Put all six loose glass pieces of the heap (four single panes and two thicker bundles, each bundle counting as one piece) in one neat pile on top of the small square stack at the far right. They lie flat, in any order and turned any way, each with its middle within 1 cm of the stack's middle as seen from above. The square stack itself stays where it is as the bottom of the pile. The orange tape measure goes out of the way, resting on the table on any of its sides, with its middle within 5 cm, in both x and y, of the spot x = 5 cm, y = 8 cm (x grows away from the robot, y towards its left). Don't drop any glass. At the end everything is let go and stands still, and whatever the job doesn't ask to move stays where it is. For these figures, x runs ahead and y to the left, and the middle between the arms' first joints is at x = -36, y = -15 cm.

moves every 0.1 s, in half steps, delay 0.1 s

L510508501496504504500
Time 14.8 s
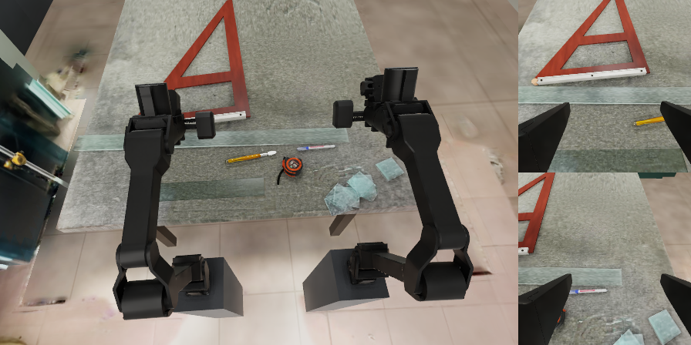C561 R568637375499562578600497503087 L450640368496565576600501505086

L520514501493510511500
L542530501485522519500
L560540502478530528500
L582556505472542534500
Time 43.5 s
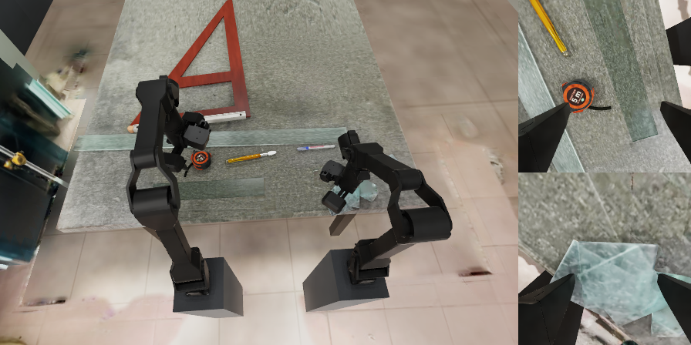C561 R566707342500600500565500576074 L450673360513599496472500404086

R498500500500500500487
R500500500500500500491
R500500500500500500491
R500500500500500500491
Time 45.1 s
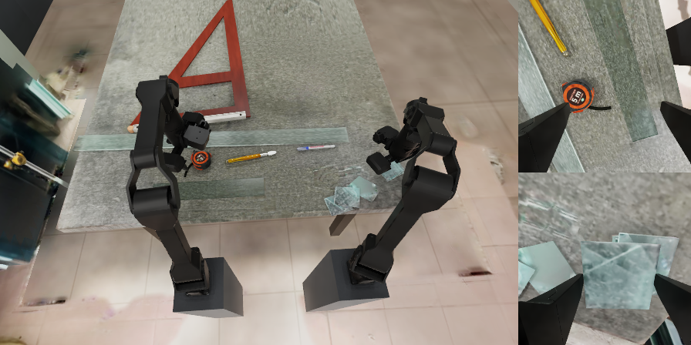C561 R606698365500600500589500545064 L450673360513599496472500404086

R523498513
R506498506
hold
hold
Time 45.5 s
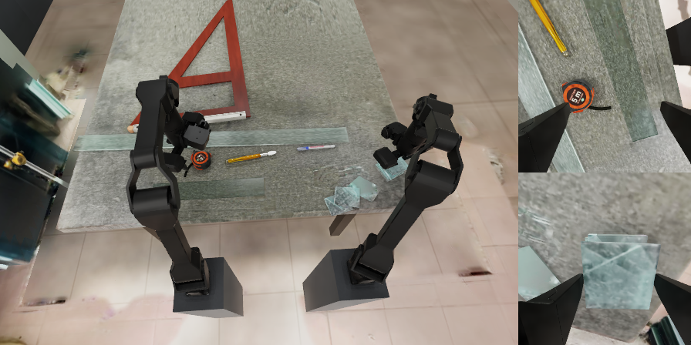C561 R611698367500600499591500542064 L450673360513599496472500404086

hold
hold
R502506500
R502514500
R500518500
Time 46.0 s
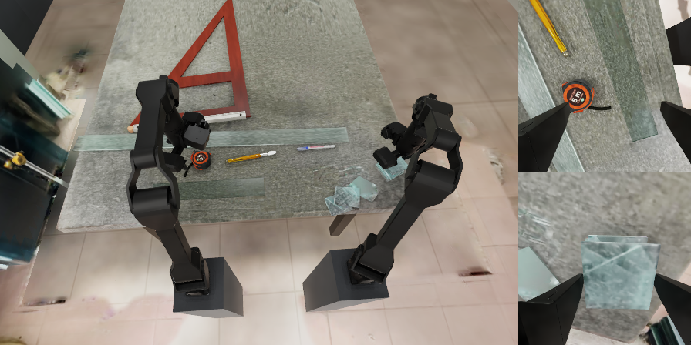C561 R611699367500600499591500542064 L450673360513599496472500404086

R500518500
R500514498
R500508500
hold
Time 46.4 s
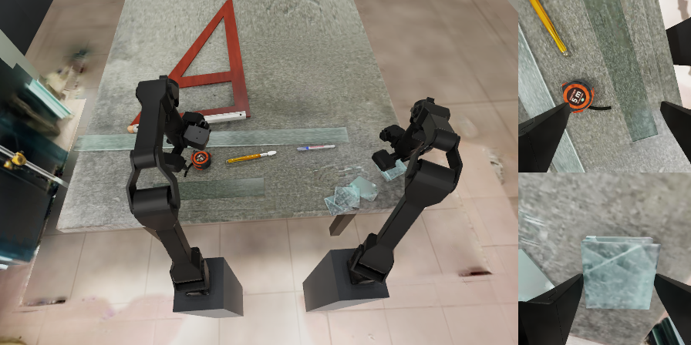C561 R611702367500600499591500541064 L450673360513599496472500404086

hold
hold
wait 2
R500500500500500500517
R498500500500500500517
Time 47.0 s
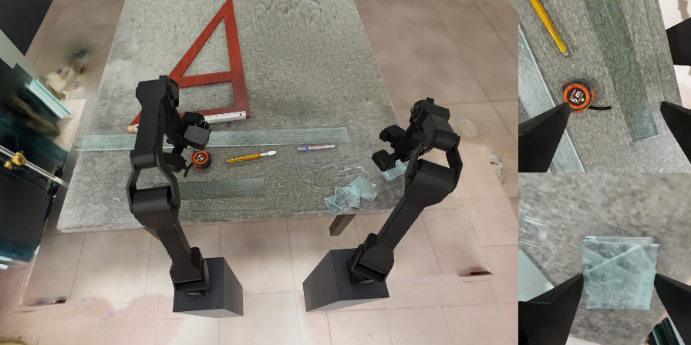C561 R611702367500600499591500541066 L450673360513599496472500404086

R500500500500500500512
hold
hold
hold
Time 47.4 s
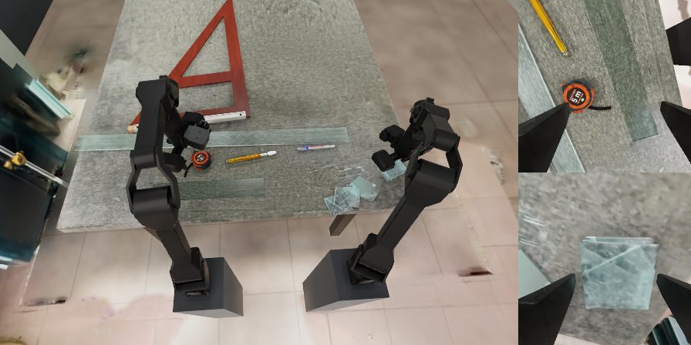C561 R611702367500600499591500541079 L450673360513599496472500404086

hold
R500494500
R500488500
R490482495500494500500
R479480487500486500500
R446488465500460500500
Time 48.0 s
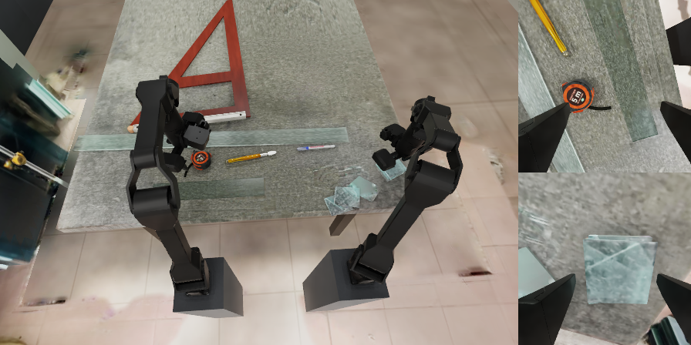C561 R610700367500600499590500543079 L450673360513599496472500404086

R418498447500440498500
R391506431500420498500
R379510424500412498500
R381514426500412500500
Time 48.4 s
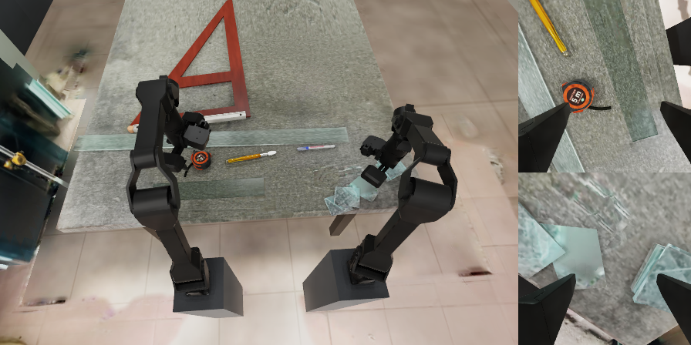C561 R592699356500600500563500578079 L450673360513599496472500404086

R387514429500416498500
R416512445500438498500
R441508462500458500500
R475502484500480500500
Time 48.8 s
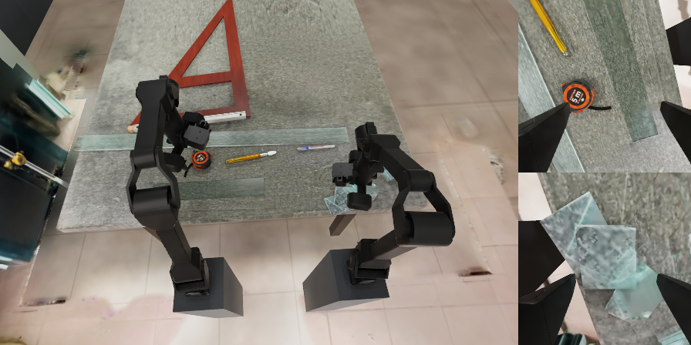C561 R572701343500600500516500599079 L450673360513599496472500404086

R492500495500492500500
hold
hold
hold
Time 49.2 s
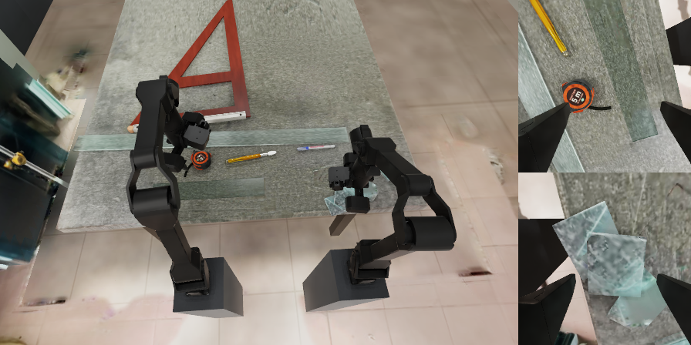C561 R570701342500600500510500599079 L450673360513599496472500404086

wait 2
R500508502
R500516502
R502526502
R502530500
R500528500
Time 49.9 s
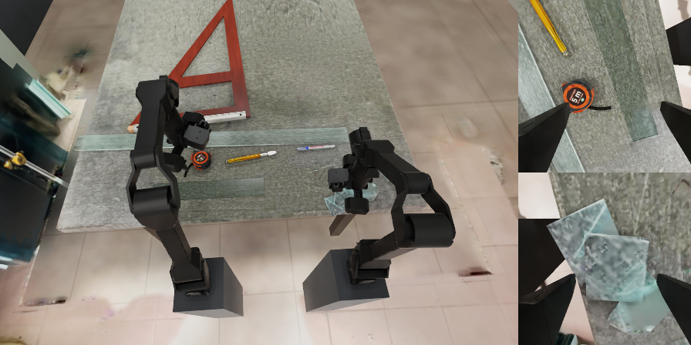C561 R571705342500600500510500599079 L450673360513599496472500404086

R500522500
R500514500
R500506500
hold
